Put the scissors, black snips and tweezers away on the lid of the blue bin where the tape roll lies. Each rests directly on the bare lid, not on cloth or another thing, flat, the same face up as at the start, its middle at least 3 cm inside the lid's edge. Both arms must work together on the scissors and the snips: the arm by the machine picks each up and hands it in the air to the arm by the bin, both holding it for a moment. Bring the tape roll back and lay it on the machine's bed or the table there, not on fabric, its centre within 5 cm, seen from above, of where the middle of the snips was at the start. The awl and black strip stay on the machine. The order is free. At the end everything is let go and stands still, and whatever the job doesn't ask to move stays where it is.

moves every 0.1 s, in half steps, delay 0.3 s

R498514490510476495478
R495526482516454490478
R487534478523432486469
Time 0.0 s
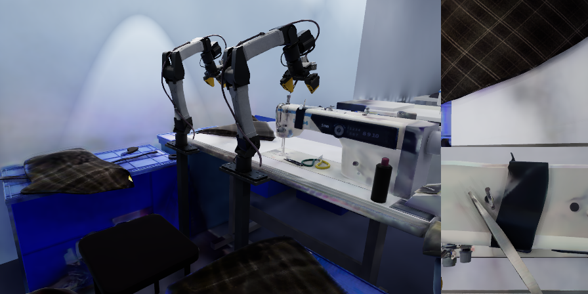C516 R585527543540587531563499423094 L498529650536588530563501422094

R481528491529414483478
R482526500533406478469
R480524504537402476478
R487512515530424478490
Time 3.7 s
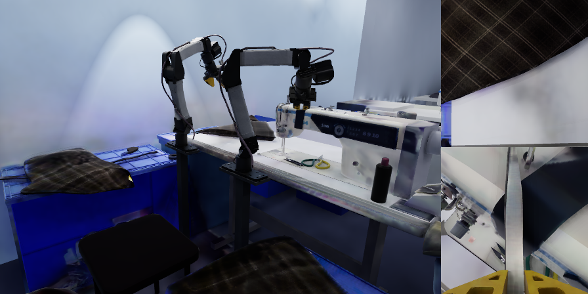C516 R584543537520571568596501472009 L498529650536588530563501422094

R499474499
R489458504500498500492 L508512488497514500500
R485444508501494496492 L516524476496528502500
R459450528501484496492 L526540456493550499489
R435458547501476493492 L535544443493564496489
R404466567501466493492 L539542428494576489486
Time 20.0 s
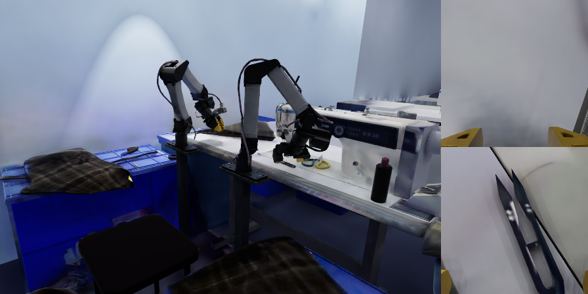C516 R571598528490577563599501515083 L504582613564564458454488412039

L537468431494518476500
L518480449487506488500
L503486463483502495500
L500484476486500495500
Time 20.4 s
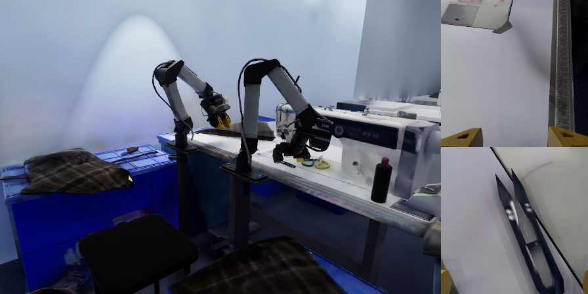C516 R571598528490577563599501515083 L511578600560559447432503426039

L500482479490502491500
L500482479490504491500
L500482479491506489500
L500484482492504491500
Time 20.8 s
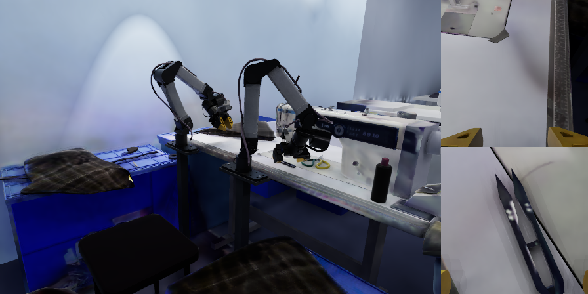C516 R571598528490577563599501515083 L511578598560559445434498425039

L501488487494504492500
L499492492496502496500
L501498496
hold
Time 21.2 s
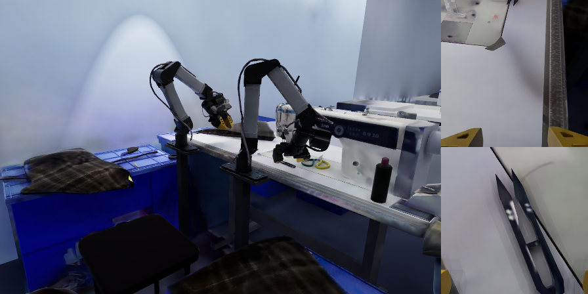C516 R571598528490577563599501515083 L511576596561555443432499426039

hold
hold
hold
R500514506500498500500
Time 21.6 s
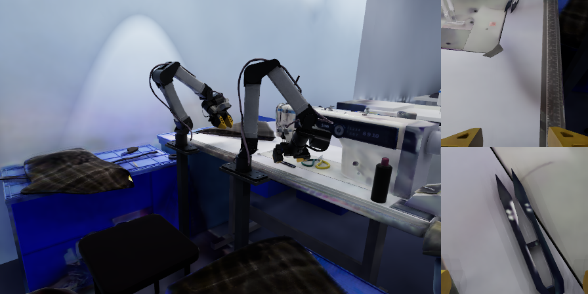C516 R571598528490577563599500515083 L511576596561553441432498427039

R501530511500496500500
R496536510
R484534510502498507500
R478526510503498508500
R478522510503498508500
R479518508502498507500
R479514508502498507500
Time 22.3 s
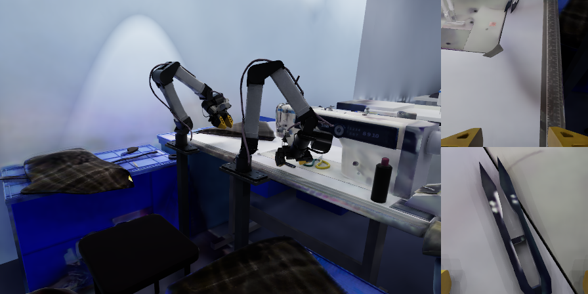C516 R574601528493577563599497515083 L511576595561553441432498427039

R479512508502498507500
R479512508502498507500
R479512508502498507500
R485510508502498507500
